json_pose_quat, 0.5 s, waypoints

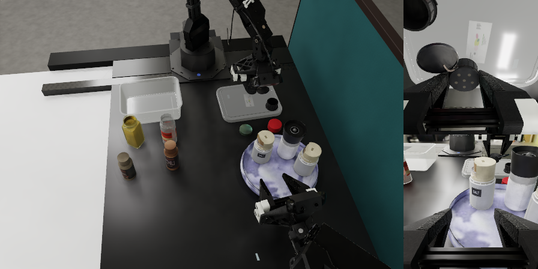R 131 -106 90, -13 98 -12, 99 14 0, 58. L 165 276 37, -1 1 -100, -100 -6 1, 35. Camera -98 -466 815, 7 59 -81, 99 -12 0
{"right": {"position": [0.131, -0.106, 0.090], "rotation": [0.500, -0.492, -0.564, -0.436], "gripper": 0.058}, "left": {"position": [0.165, 0.276, 0.037], "rotation": [0.001, 0.728, -0.685, -0.009], "gripper": 0.035}}

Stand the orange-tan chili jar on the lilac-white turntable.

{"right": {"position": [0.048, -0.088, 0.093], "rotation": [0.512, -0.476, -0.576, -0.424], "gripper": 0.059}, "left": {"position": [0.120, 0.251, 0.090], "rotation": [0.002, 0.803, -0.596, -0.001], "gripper": 0.000}}
